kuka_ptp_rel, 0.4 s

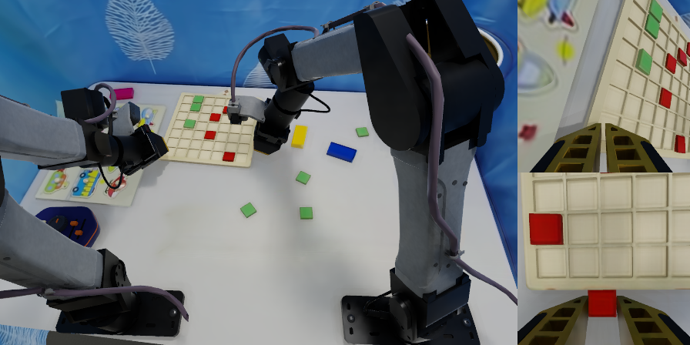R joints 27 120 80 -39 -20 -55, 356 12 14, 2 40 -92, 99 -11 -2, 23. L joints 14 89 31 2 28 -17, 328 232 20, 58 -33 -74, 20 -83 52, 2. Camera -79 -21 555, 55 5 -84, 4 -100 -4

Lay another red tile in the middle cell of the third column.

R: PTP_REL {A1 1.43, A2 -2.51, A3 3.02, A4 -0.40, A5 0.71, A6 1.37}
R: GRIP(16.6)
L: PTP_REL {A1 0.00, A2 -0.12, A3 0.06, A4 -0.18, A5 0.00, A6 0.00}
L: GRIP(2.0)
